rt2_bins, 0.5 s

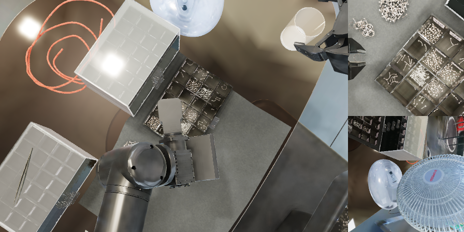R 196 -349 234, 82 10 -56, 14 -99 4, 105. L 244 25 49, 0 0 -100, -77 -64 0, 11. Camera 234 52 976, 9 -13 -99, -84 -55 0

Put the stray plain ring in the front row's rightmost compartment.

0 128 128 128 128 128 128 0 105 95 133 109 114 121 255
